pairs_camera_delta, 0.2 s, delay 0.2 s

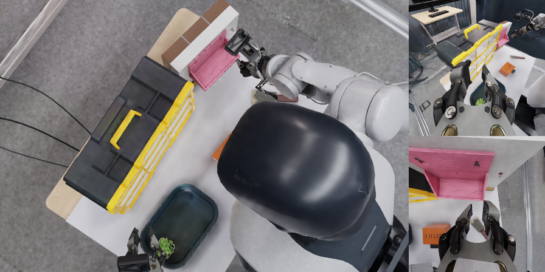R 108 -224 1468, -50 -30 82, 65 -75 12, 23. L -145 229 1217, -13 -91 39, 99 -13 3, 22. Camera 1601, 0 -16 -99

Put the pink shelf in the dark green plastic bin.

R: position x=-3 y=-23 z=+3 rotation rx=-0.3 ry=+1.0 rz=+4.8 grip=-1 | L: position x=+0 y=+0 z=+0 grip=+1
